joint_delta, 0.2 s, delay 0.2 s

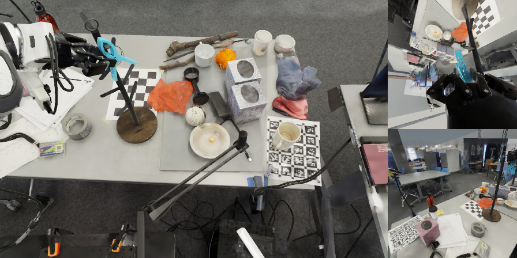R joints -67 -29 55 -133 -19 152 58, 579 -146 475, 46 -59 -66, 78 62 -1, 45. Camera 109 -359 997, 45 -1 -89, -2 -100 0

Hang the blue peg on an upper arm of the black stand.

R561468456493527464481499
